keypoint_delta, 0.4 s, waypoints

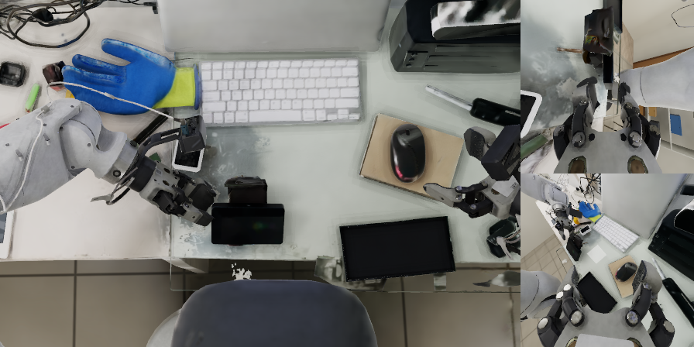R 264 949 187, -76 40 51, 62 21 75, 100. L -91 1111 134, 79 43 -43, 8 -77 -63, 35. Camera 1166, 0 98 17, 100 0 0

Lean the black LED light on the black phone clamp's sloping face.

R501500501496498494499501502 L458431503500497498500503504
